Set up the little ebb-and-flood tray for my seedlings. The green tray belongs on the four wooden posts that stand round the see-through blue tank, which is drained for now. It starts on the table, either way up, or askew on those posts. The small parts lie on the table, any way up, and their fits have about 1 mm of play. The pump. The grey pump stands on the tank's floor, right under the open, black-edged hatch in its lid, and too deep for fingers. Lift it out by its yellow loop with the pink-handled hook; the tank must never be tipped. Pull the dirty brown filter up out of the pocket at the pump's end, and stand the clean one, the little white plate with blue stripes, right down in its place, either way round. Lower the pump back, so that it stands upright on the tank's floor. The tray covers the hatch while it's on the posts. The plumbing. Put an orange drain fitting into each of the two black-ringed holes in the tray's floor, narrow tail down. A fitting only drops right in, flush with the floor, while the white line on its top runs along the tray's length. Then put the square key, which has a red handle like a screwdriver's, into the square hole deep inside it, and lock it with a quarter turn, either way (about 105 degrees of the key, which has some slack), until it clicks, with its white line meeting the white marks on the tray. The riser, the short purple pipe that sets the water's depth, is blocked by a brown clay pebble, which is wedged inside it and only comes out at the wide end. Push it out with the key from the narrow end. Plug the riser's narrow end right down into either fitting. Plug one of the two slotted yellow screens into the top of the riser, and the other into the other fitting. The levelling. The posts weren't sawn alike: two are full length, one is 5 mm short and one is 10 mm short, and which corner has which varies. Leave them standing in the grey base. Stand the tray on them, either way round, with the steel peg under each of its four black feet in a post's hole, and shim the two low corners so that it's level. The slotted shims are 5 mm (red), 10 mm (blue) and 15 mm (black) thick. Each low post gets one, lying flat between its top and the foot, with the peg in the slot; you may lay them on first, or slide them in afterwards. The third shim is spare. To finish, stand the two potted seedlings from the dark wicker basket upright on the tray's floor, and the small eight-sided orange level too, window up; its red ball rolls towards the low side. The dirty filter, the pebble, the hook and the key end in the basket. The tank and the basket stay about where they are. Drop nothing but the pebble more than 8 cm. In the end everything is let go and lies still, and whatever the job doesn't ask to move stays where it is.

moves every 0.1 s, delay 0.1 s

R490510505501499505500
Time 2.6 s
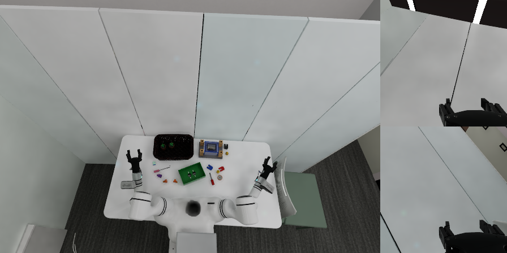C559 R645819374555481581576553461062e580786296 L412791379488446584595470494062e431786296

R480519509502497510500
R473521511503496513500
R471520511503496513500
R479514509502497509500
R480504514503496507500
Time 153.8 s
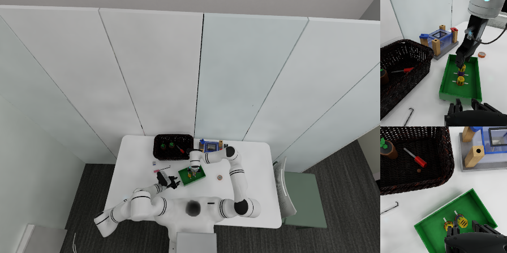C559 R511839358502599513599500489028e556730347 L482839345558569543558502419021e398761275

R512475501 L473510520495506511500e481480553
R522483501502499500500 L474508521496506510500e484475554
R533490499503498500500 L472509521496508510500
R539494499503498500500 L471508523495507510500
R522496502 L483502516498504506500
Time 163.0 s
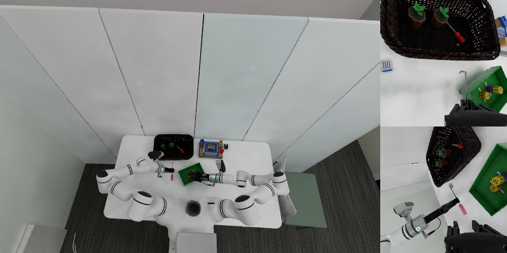C559 R502815344412544520535587464028e614744317 L474838358545588517589455497003e396745317

L510493495494484490498
L511492496494485490498
L512492495493485489498
L513492496493485489498
L512492495492485489498
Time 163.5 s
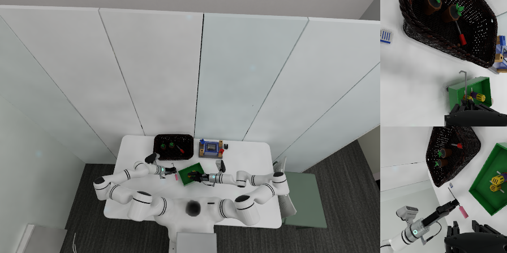C559 R502816344412544520535587464028e614744317 L479834357554581521577442527003e393748309

L513491495492486489498
L512491496492486488498e500512482
L513491496492487488498e501512481
L513493494491487488498
L508495496495492493498
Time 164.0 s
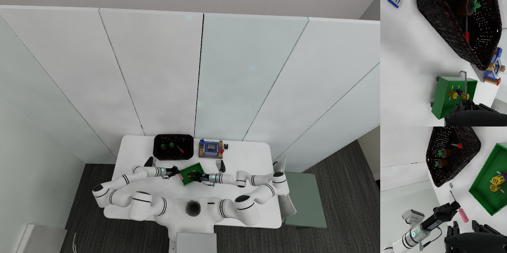C559 R502815344412544520535587464028e614744317 L485830355564573524555435553003e393753302

L507495497495493494498
L508494499494492493498
L508494497494492492498
L505496498497495495498
L504497498497496496498
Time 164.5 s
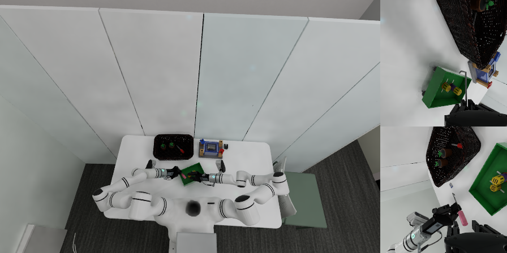C559 R502815344412544520535587464028e614744317 L488827353568568526539435565003e393755298

L505497499497496496498
L505497499496495495498
L505496499496495495498
L504496499496494495498
L503497499498496496498
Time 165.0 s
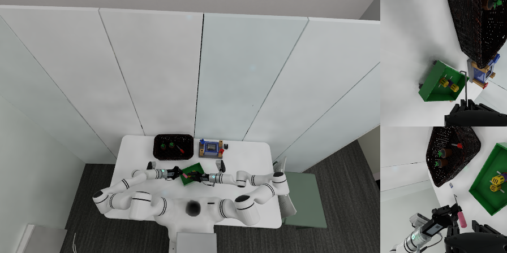C559 R502815344412544520535587464028e614744317 L490826353571565527530437572003e394756296

L502499499
hold
hold
hold
R493502501
R488505502
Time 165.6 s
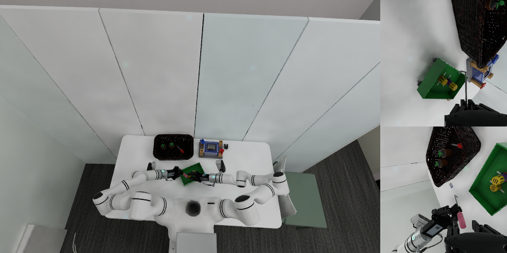C559 R501816344412544520535587464028e614745317 L491825353572563528526437573003e394757294

R489505501
R491505501500500501500
R492504502
R493503501
R493503501
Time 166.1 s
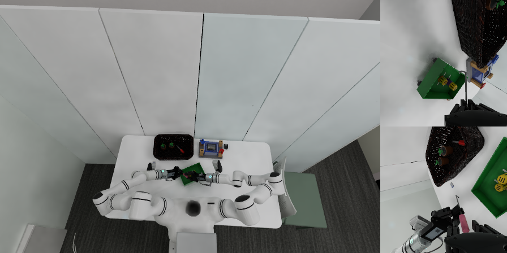C559 R496818345412543520534587464028e611750318 L491825353572563528526437573003e394757294

R496503501
R496502501
R496503502
R497502501500500500472
R499501501500500500472
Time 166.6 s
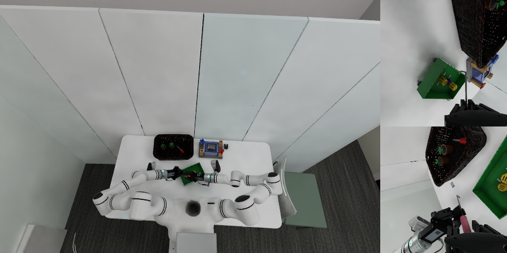C559 R494819345412543520534587464023e609752319 L491825353572563528526437573003e394757294

R500500501500499500484
R500500501500499500487
R500500501500500500487
R500500501500500500487
hold
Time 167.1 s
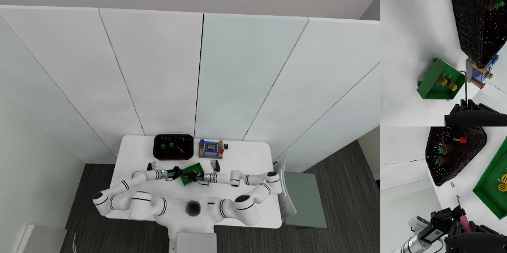C559 R494819345412543520534587464013e609751320 L491825353572563528526437573003e394757294

hold
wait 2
L501500499500500500516
L501500499500500500516
L500500500500500500512
L498501501
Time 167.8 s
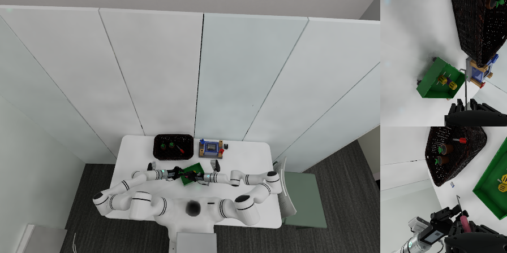C559 R494819345412543520534587464013e609751320 L492825353572563528526437573016e394757294

hold
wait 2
L492494497
L485487494
L482485493
L481486492
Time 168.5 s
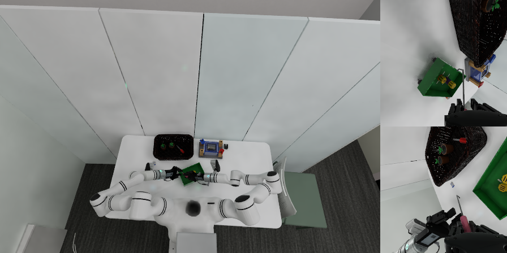C559 R494819345412543520534587464013e609751320 L488821352572563529526437573017e392754292

L489492495
L496499497
hold
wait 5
R508499504494505498490
R515498508488509497490
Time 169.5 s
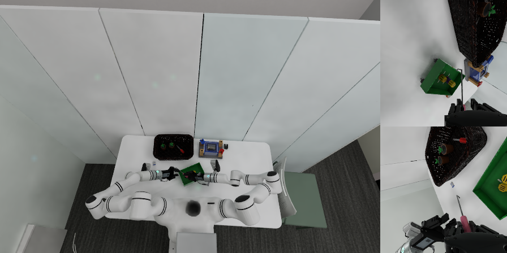C559 R494819346412543520534586462013e609751320 L484819350572563529526437573017e390750289

R520498510486511496490
R520499511486511496490
R519498512487512497490
R520498513487512496490
R520499512486512496490
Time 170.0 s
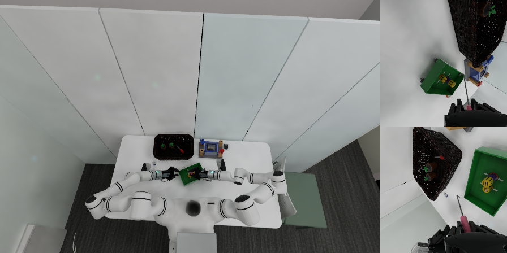C559 R503817350419553525527572436013e613744318 L484819350572563529526437573017e390750289

R520499514487512496490
R519497515488512497490
R519498515488513497490
R519498517488513497490
R519499516487514498490
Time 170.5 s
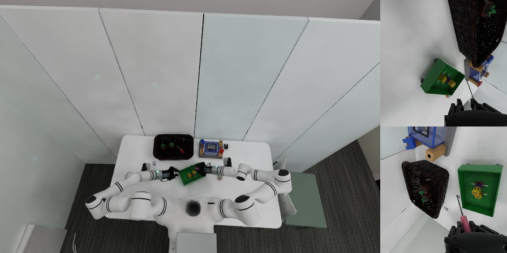C559 R513816357427562529512553416013e616736318 L484819350572563528526437573017e390750289

R520498520489514497490
R519497522489514497490
R519498523489514498490e496480508
R519497525490514498490
R518497527490515498490
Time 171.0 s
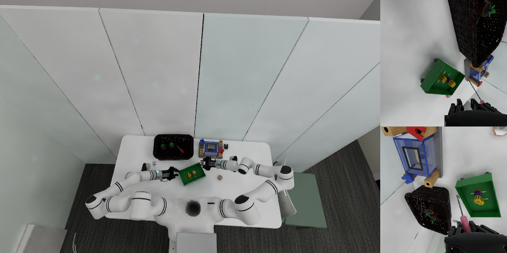C559 R523815367437571532490533406013e615728320 L484819350572563528526437573017e390750289

R518497527490515498490
R518497528491515498490
R518496529491515498490
R517496531491515499490
R517496532491516499490
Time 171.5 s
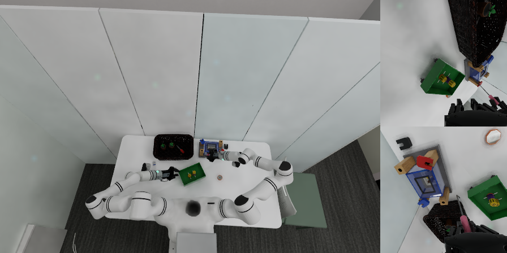C559 R533814382448578535464517408013e613723324 L484819350572563528526437573017e390750289

R509499517495509499490
R507498517496508500490
R512499525493513500490
R509498520495509499490
R505498516496508500490
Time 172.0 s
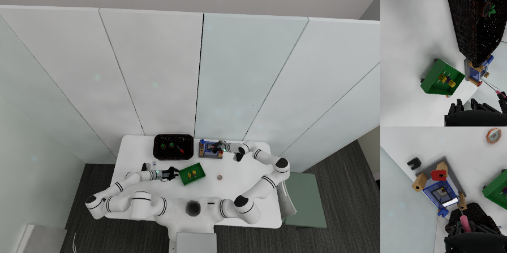C559 R541813394457582537444508417013e609721328 L484819350572563528526437573017e390750289

R508500519495510500490
R509499521496510499490
R503499510497505500490
R502499507498503500490
R504501509497505500490
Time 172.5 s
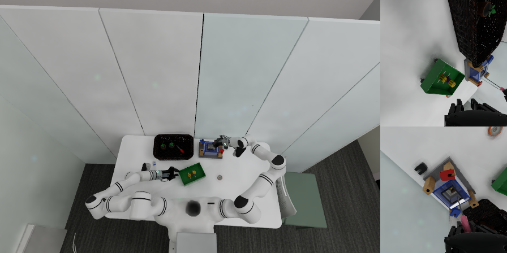C559 R545812403462585538433503426013e605721331 L484819350572563528526437573017e390750289

R504500510498505500490
R502500507498504500490
R502501505498503500490
R501501505498503500490
R502501504498503500490
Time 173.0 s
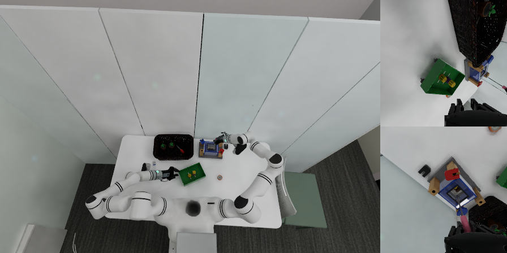C559 R547811407465586538427501431013e603721333 L484819350572563528526437573017e390750289

R501500505499502500490
R501501503499502500490
hold
hold
hold
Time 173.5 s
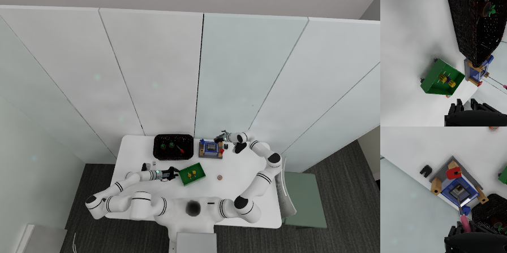C559 R548811409466586538425500434013e602721334 L484819350572563528526437573017e390750289

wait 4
R500509500
R499518500499500499490
R499526499
R499527499
R500528498
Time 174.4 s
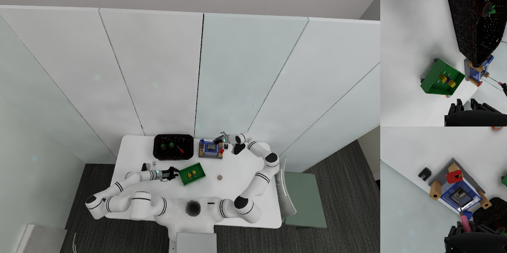C559 R548818409467587537425500434013e600725336 L484819350572563528526437573017e390750289

R500528499
R499521499
R499514499
R500508500
R501505500
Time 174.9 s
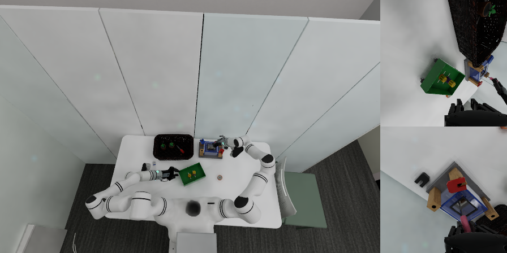C559 R548828409467587537425500434013e599732336 L484819350572563528526437573017e390750289

R498503500
R495501501
R493500501
R492499501
R495495501
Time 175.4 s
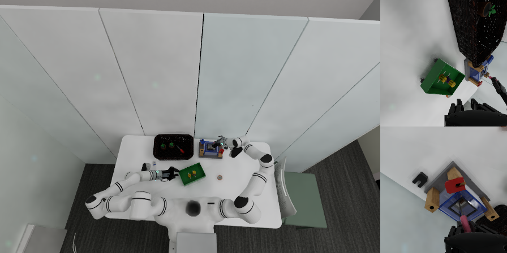C559 R546830409467587537425499434014e598733337 L484819350572563528526437573017e390750289

R498492500
R500489501
R500487501
R498482501
R498479502
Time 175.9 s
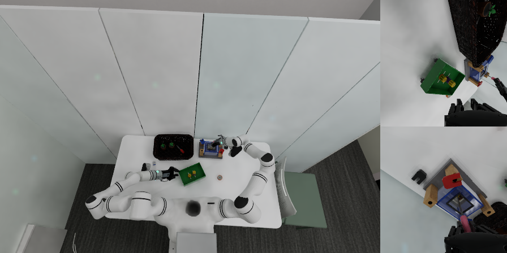C559 R545825408467587537425499434014e598730337 L484819350572563528526437573017e390750289

R499475502
R500473502
R501472502
R501473502
R501473502
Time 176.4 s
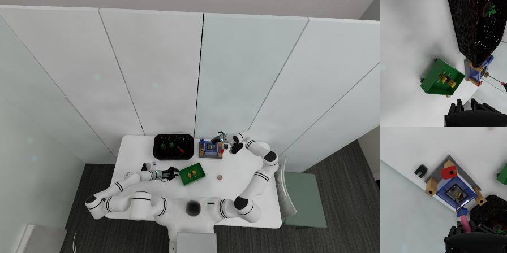C559 R544813409467587537425499434014e599722336 L484819350572563528526437573017e390750289

R501473502
R501483501
R501494501
hold
hold
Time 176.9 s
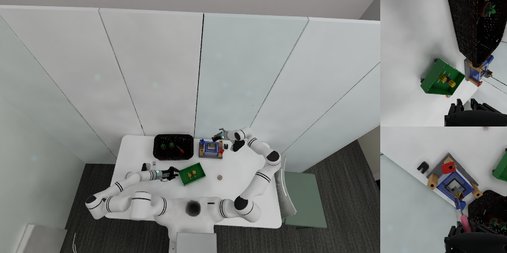C559 R544806409467587537425500434014e600717335 L484819350572563528526437573017e390749289

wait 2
R492490494 L488507495501503505500
R484480489500499500490 L476515490503507509500
R484479492 L477514490502506508500
R485480492501497500490 L476514490501505508500
R482480488501496500490 L473516489502507510500
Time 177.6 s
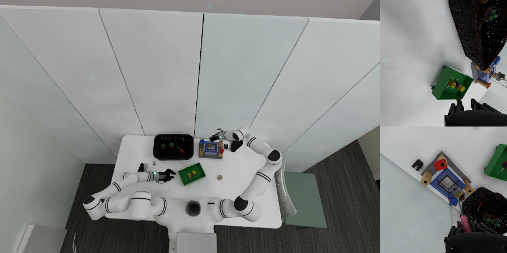C559 R539800405466587536426499433014e599712335 L476823347568569525538438568017e389747287

R483482490501497500490 L476515491502505508500
R482486489501493500490 L476514491502506508500e500498492
R478488485501489500490 L472517488502507509500
R480491486500491500490 L477515490501506508500
R478495486500490500490 L477515489501506508500
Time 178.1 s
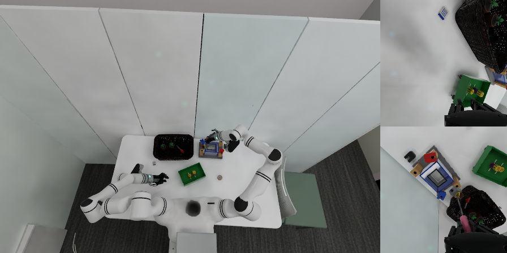C559 R529792399462587533434500425014e597709335 L464831342559578521555442560017e388744284

R474497483500486500490 L473516489502509509500
R477497485499489500490 L476514490501506508500
R477499484499489500490 L490506495500502503500
R472501480500485501490 L498502499
R478501484500489501490
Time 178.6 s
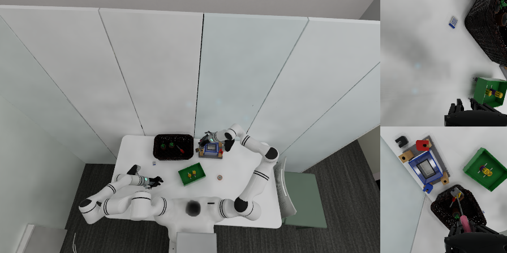C559 R517791392456587524452500412014e594710338 L455837338553583518566447552017e387742283

R478504485500489500490
R473505482500485500490
R477504484499489501490
R478506484499490500490
R474508482500486500490
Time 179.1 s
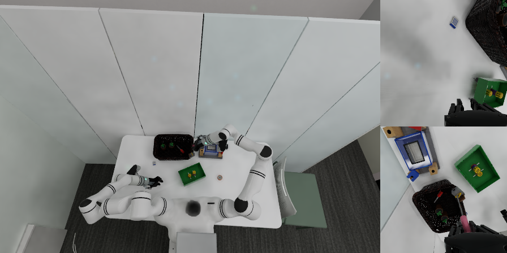C559 R506793384452587514472500404014e588714341 L454837338553583517566447553017e387742283

R478506484500489501490
R479509484499490500490
R475512482500487500490
R478509484499490501490
R479511484499490500490
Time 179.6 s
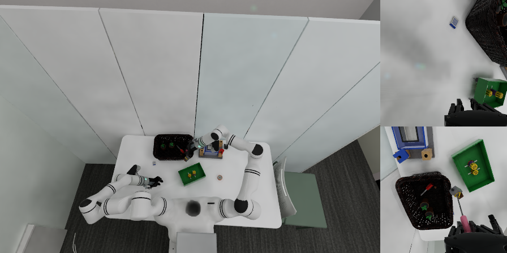C559 R495797377450587504493500400014e580719345 L454837338553583518566447553017e387742283

R476514483500487500490
R479511484500490500490
R481514485499491500490
R478518484500489500490
R481515484499492500490
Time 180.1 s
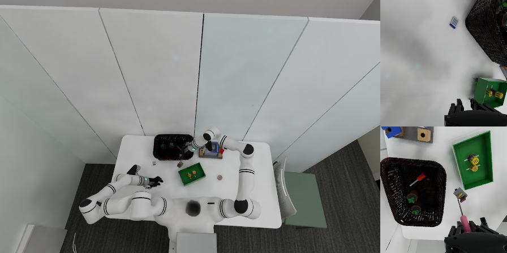C559 R485804371450587495511500401013e571724347 L454837338553583518566447553017e387742284

R483517485499494500490
R482523487500494500490
R485519488500496500490
R485520489
R484524490500498500490
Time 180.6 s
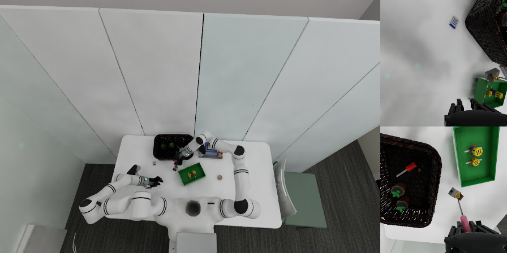C559 R477813365451587490520500402014e562731347 L454837338553583518566447553017e387742284

R486520489
R489518492
R491517494
R492517494
R494513495
